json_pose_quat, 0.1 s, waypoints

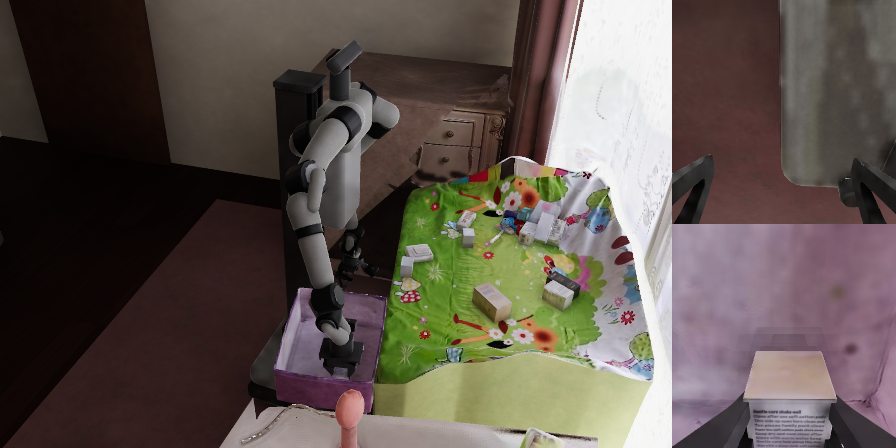R 263 -572 -53, 1 1 -100, 98 19 1, 35. L -22 226 -436, -12 4 -99, -2 -100 -4, 89. Base. Camera 668 -1620 1175, -31 77 -56, 93 37 0
{"right": {"position": [0.263, -0.572, -0.053], "rotation": [0.000, -0.636, -0.771, -0.004], "gripper": 0.035}, "left": {"position": [-0.022, 0.226, -0.436], "rotation": [0.021, -0.998, 0.007, 0.059], "gripper": 0.089}, "base": [0.000, 0.000, 0.000]}

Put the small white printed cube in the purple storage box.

{"right": {"position": [0.261, -0.570, -0.073], "rotation": [0.005, -0.638, -0.770, -0.001], "gripper": 0.024}, "left": {"rotation": [0.023, -0.998, 0.010, 0.055]}}
